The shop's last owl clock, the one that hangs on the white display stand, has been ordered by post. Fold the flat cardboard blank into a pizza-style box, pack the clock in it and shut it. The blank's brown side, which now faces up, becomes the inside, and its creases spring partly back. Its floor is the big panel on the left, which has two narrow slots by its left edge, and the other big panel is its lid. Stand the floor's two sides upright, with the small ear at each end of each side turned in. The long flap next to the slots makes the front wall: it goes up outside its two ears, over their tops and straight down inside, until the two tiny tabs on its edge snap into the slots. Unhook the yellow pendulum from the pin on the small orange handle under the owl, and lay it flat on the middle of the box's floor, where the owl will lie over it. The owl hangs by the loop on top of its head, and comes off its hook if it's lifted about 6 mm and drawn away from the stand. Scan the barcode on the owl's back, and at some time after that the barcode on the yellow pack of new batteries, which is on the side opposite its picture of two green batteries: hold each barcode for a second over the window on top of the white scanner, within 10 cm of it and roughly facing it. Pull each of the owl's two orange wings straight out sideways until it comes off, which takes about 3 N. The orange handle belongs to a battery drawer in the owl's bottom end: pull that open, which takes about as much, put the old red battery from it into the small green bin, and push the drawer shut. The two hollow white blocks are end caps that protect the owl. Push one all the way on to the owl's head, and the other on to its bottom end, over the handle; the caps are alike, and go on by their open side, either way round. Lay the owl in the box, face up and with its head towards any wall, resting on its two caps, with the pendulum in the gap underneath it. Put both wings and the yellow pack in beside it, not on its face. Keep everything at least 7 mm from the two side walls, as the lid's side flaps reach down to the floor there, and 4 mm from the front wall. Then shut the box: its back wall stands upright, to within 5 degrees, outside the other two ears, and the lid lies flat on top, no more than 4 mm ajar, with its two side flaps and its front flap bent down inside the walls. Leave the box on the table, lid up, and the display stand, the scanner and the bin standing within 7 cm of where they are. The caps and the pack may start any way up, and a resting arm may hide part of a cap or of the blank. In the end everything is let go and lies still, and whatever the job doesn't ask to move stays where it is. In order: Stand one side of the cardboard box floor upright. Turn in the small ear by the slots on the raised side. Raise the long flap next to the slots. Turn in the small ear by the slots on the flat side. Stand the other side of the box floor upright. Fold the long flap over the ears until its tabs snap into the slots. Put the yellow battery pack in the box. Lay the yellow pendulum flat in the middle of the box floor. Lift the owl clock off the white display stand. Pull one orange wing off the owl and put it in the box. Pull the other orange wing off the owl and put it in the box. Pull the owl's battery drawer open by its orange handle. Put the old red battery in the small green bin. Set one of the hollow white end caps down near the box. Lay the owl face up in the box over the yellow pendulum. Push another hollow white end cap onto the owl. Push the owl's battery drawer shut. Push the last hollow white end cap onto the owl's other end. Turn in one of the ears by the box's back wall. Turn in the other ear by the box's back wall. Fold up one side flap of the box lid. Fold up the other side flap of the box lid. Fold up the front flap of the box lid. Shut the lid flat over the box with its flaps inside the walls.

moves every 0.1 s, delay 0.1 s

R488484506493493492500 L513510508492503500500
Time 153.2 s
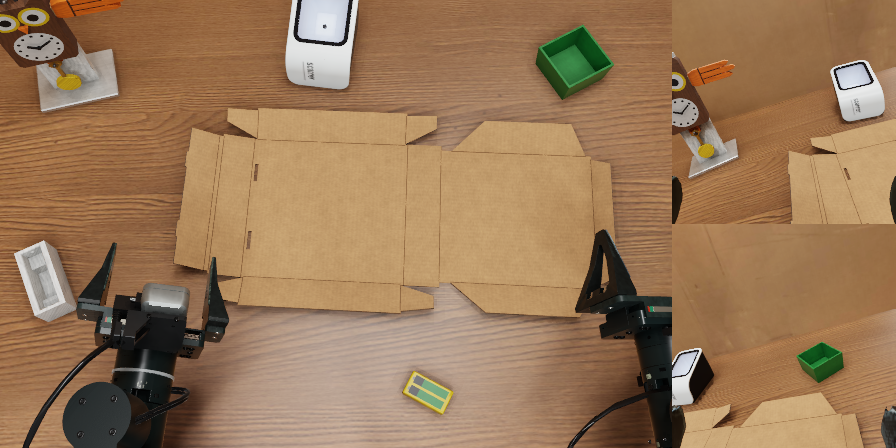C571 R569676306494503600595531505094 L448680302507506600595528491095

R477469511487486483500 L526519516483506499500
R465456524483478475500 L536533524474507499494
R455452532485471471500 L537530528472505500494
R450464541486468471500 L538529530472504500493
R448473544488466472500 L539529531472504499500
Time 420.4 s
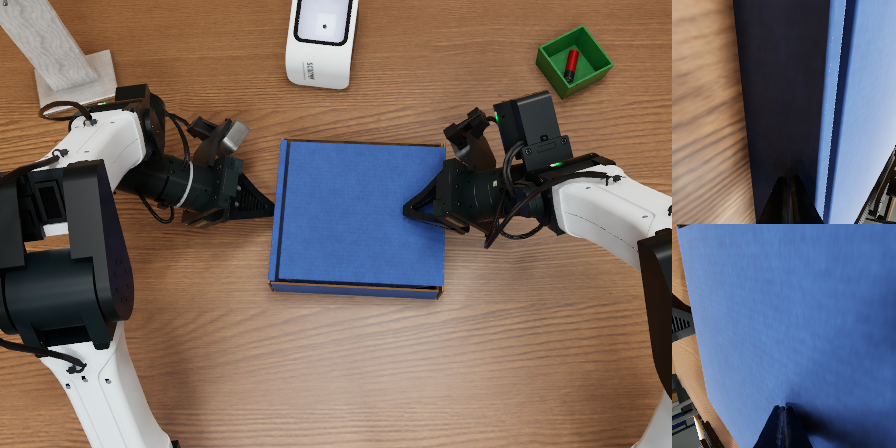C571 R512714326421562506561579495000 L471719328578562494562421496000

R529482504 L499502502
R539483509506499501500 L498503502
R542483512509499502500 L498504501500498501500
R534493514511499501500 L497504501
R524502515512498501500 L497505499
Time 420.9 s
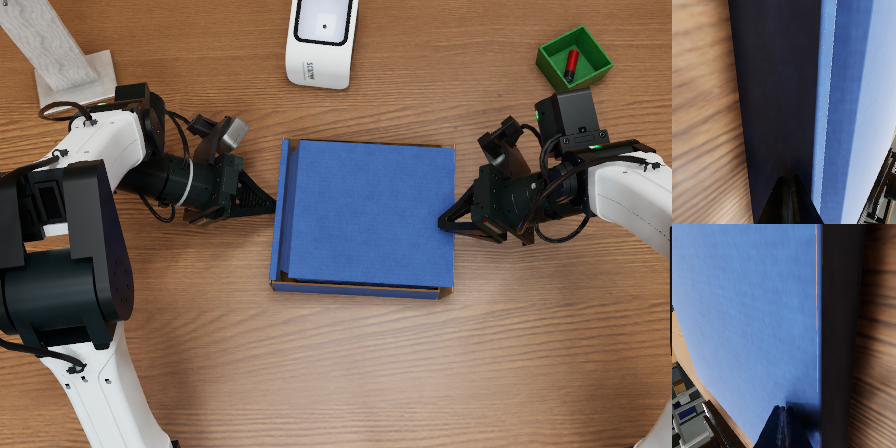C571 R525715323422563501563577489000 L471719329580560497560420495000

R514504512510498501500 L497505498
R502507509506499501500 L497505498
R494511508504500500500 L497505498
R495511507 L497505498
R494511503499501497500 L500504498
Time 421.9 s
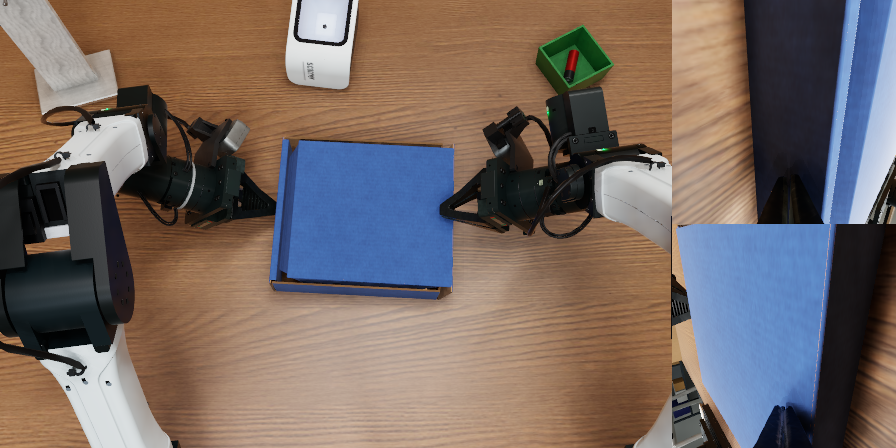C571 R522715326418557505557582499000 L471720328578562498562422497000

R493511501498502494500 L514498498
R495511500498501494500 L514497497
R496511500498501494500 L516497497499502498500
R494511500498501494500 L517497497499503497500
R495511500499501494500 L517497497499503496500
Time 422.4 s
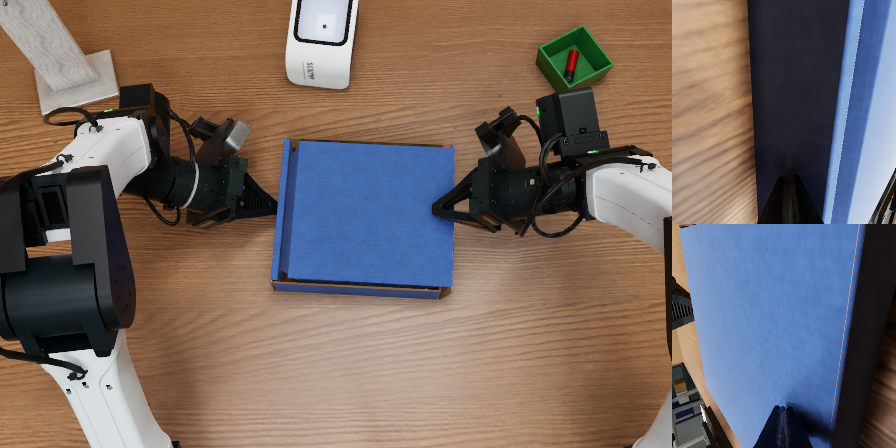C571 R520715327418557505557582498000 L472720329577564498564423498000

R497511500499501494500 L516497497500503496500
R499511500499501494500 L516497497500503496500
R500511500499501494500 L516497497500503496500
R500511500499501494500 L516497497500503496500
R500511500499501494500 L516497497500503496500
R500511500499501494500 L516497497500503496500
R500511500499501494500 L516497497500503496500
R500511500499501494500 L516497497500503496500
R500511500499501494500 L516497497500503496500
R500504500499501494500 L510497497500503496500
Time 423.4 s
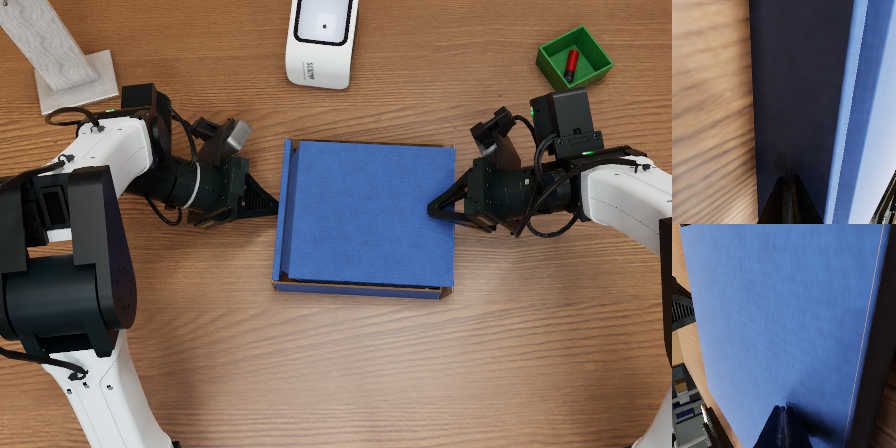C571 R519715327418557505557582497000 L472721329577564498564423498000

R501497500499501494500 L504497497500503496500
R501490501500501494500 L500497498500503496500
R501483502501501495500 L495498500501503496500
R501477505503501496500 L496498504502502497500
R500471509505501498500 L497500507503502497500
R509471511507500499500 L498502507502501498500
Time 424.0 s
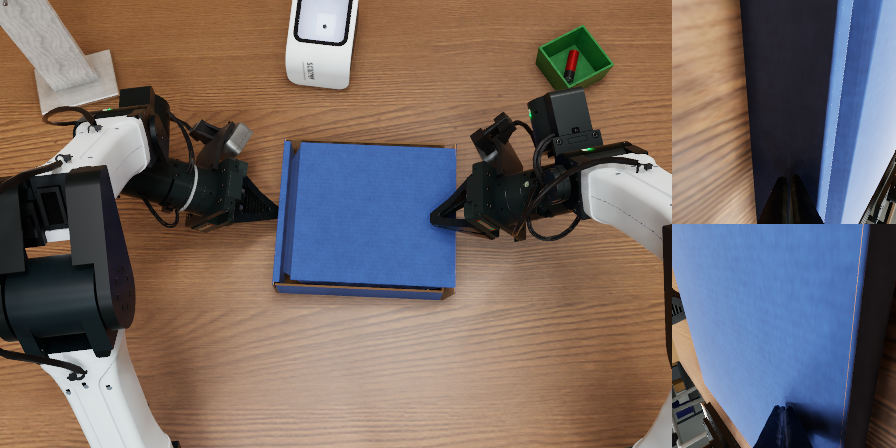C571 R520714323422563500562578490000 L472719327578563496563422497000

R517472513509500500500 L498502506
R524472516511500502500 L498503506
R529472519513500502500 L498503506
R529473519513499503500 L499504504
R527474518514499503500 L500504501
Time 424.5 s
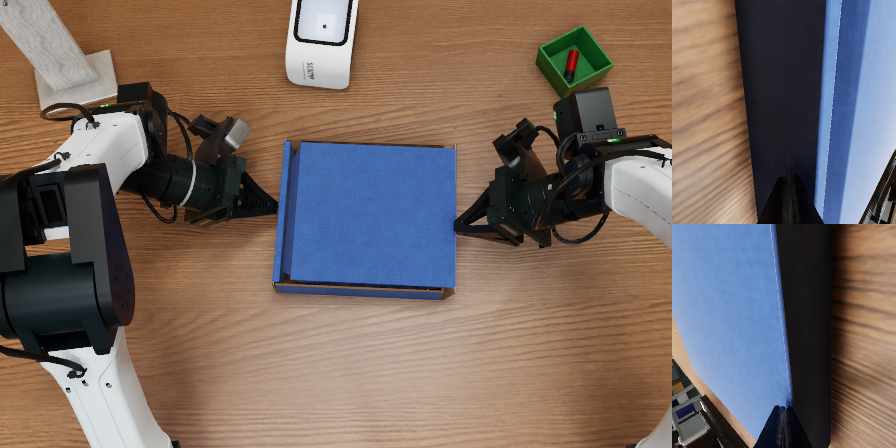C571 R529714321424565498564575487000 L471719328578562496562422495000

R520481518514498504500 L500502500
R513489517513498504500
R506488515511498504500
R502494513508499504500
R501497512506500504500
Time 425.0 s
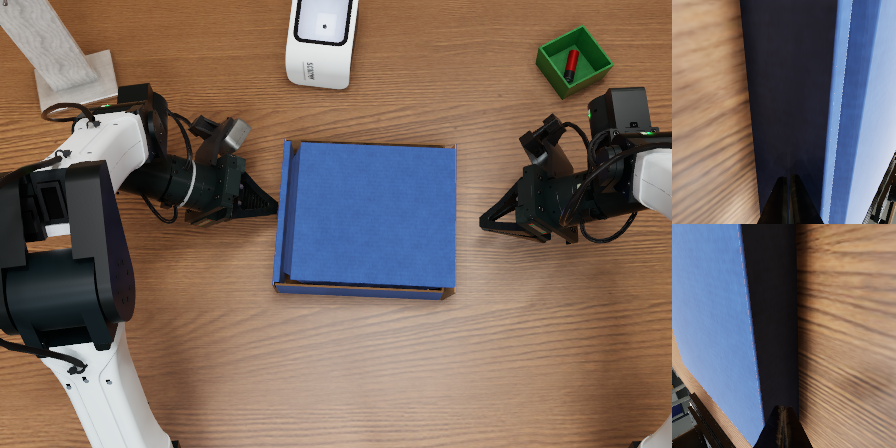C571 R535714323424565501565576494000 L471720328579562496562421495000

R500500511505501504500
R500498508504501504500
R500497507503501504500
R500496507503501504500
R500498508503501504500
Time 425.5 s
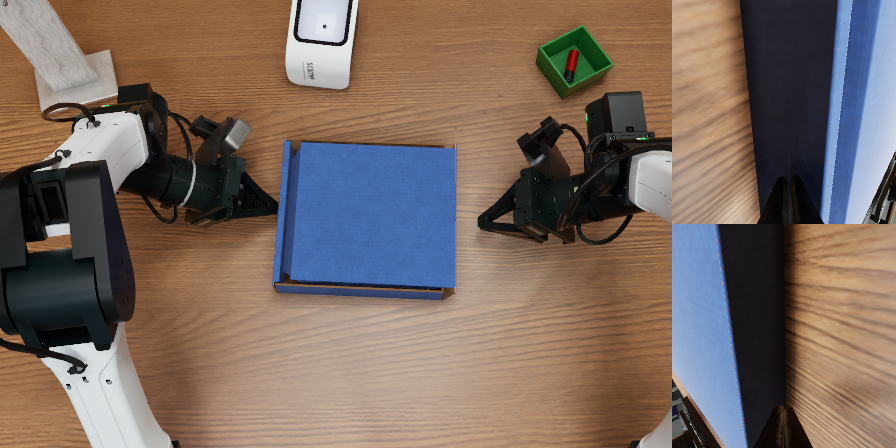C571 R535718323424565502565576495000 L471720328579562496562421495000

R500498508503501504500
R500497508503501504500
R500494508503501504500
R500491508503501504500
R500490508503501504500
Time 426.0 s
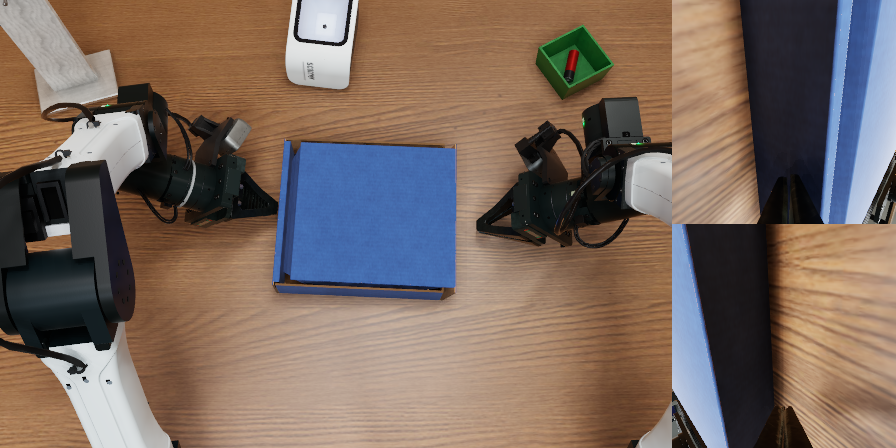C571 R535720323424565502565576495000 L471720328579562496562421495000

R500490508503501504500
R500490508503501504500
R500491508503501504500
R500492507503500503500
R500493506
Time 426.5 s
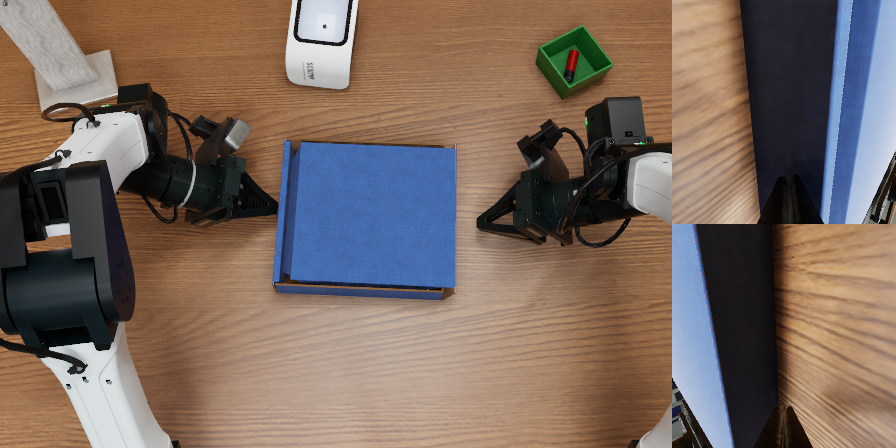C571 R535719324422563503562578495000 L471720328579562496562421495000

R500494505
R500496504
R500498502
hold
hold
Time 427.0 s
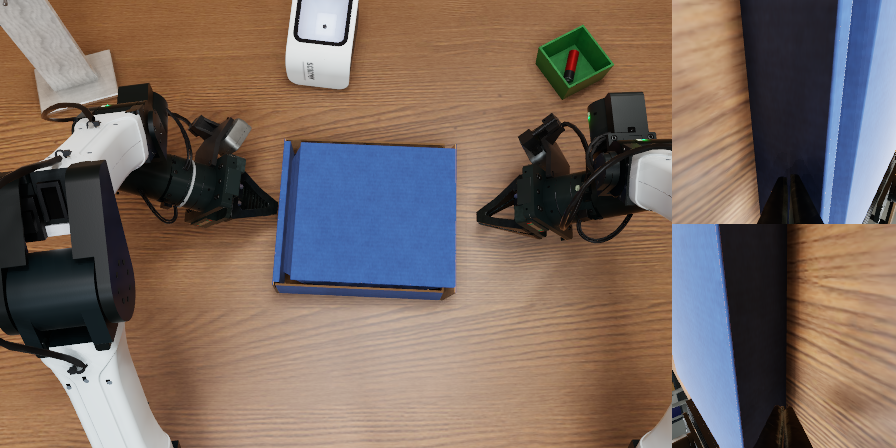C571 R535718326421562505561579497000 L471720328579562496562421495000

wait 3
R496500500 L502500500
R492500500 L504500500
R487500500 L506500500
R483500499 L508500499
R478501497 L509500498
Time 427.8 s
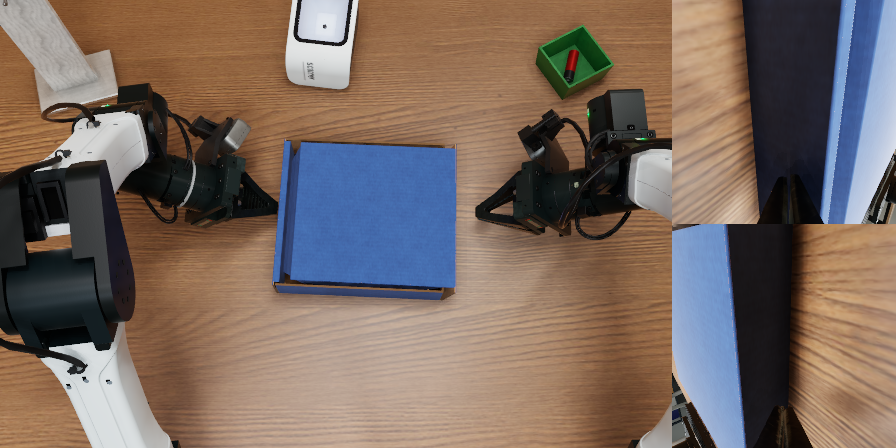C571 R533718327421561506561579499000 L471720329579562496562421497000

R477501495497501499500 L511499497
R484502494496501499500 L511499496
R486503492495501498500 L511499494
R486503493496501498500 L511498495
R485502493498501498500 L512498494
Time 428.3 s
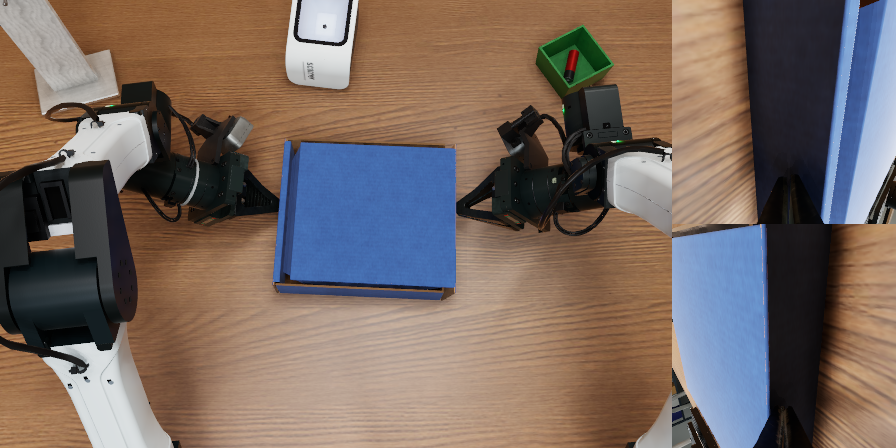C571 R528717328421561506561579498000 L472720329578562497562422498000

R484501492 L513497494
R483500491 L514497493
R481498491 L515496493
R480497490 L517495493500503498500
R480497490 L518494493501503498500
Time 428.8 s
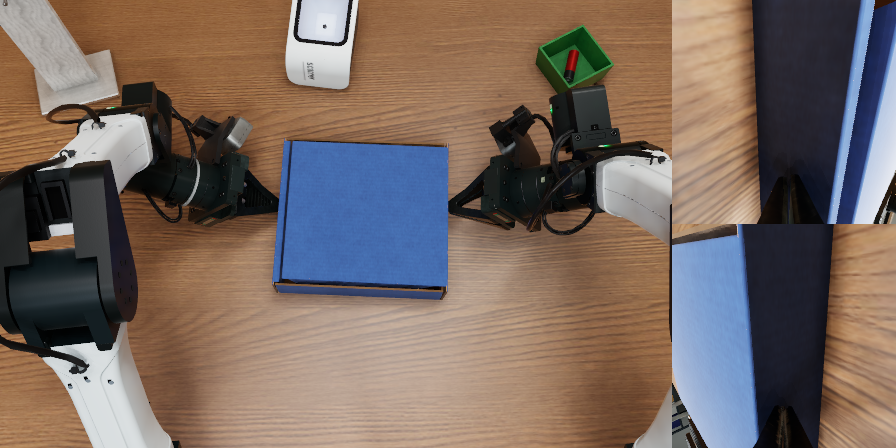C571 R526718329422562508562578496000 L472721330578563498563422499000

R482497490498497501500 L518494493501503498500
R483497489499497501500 L518493492501504498500
R483496489499496501500 L518492492501504497500
R483496489499496501500 L518492492501504497500
R483496489500496502500 L518492492501504497500
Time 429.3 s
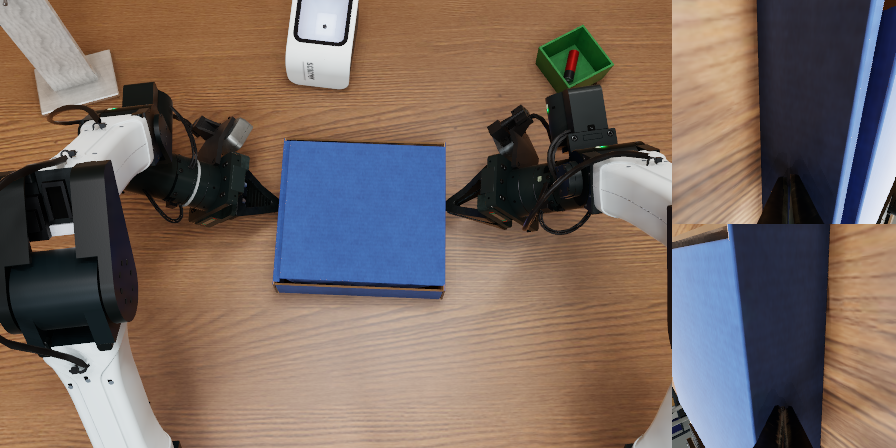C571 R525719329423563508563577494000 L472722330577563498563423500000

R483496489500496502500 L518492492501504497500
R483496489500496502500 L518492492501504497500
R483496489500496502500 L518492492501504497500
R483496489500495502500 L518492492501504497500
R483496489500495502500 L518492492501504497500
R489496488500495501500 L513492492501504497500
R495497488500495501500 L508492493501504497500
R501497488500496502500 L503493494502504497500
R506496491501496502500 L498493496503504498500
R511496493501497502500 L493493500503503498500
R515496496502498501500 L490493503504502498500
R511496500504499501500 L490489505505502499500
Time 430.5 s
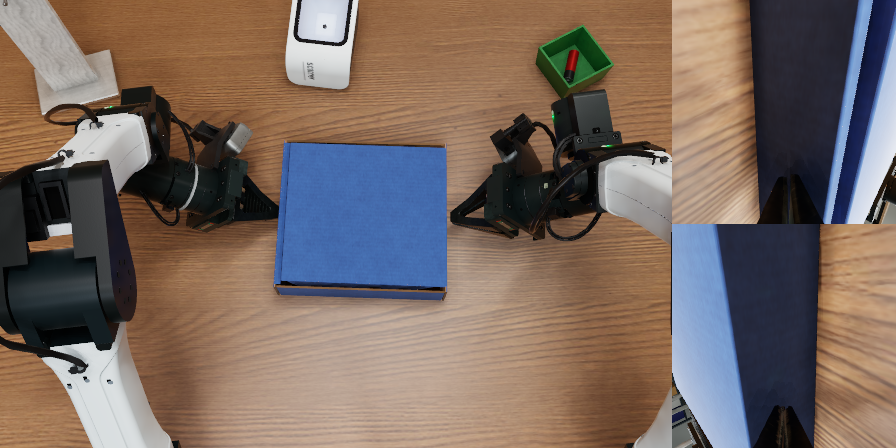C571 R528719325422563503563578493000 L470720328578562495562422500000

R504496501504499501500 L493485504504502499500
R499496500503498501500 L497478503505502500500
R499497500 L499472504505502500500
R499497500 L504469504506501500500
R499497500 L508465507508501500500
